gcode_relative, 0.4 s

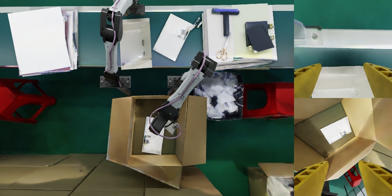R -277 -48 117, -36 17 -92, -79 46 40, 68. L 466 102 35, 22 0 -97, 5 -100 1, 94. Camera -192 -11 1021, 8 2 -100, 0 -100 -2

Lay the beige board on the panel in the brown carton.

T1 G91 G1 X2.5 Y-1.2 Z-2.1 A-0.3 B-0.9 C0.0 S68.1
T2 G91 G1 X-0.7 Y-0.3 Z-0.2 A0.0 B0.0 C0.0 S94.4
